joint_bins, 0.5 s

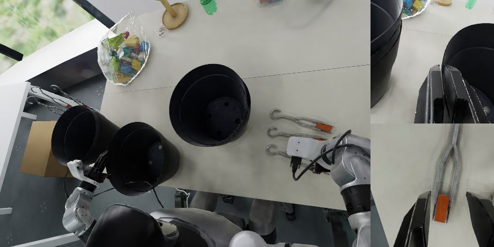R joints -63 -92 76 -2 32 13 66, 217 -250 41, -8 30 -95, 98 -15 -13, 34. L joints 33 41 82 -26 -60 63 -43, 169 364 180, 93 -5 -36, 2 -98 20, 3. Camera 155 -204 718, 20 46 -87, 13 -89 -44

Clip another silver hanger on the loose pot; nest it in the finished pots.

128 128 128 127 127 129 127 105 127 125 125 126 130 125 129 0
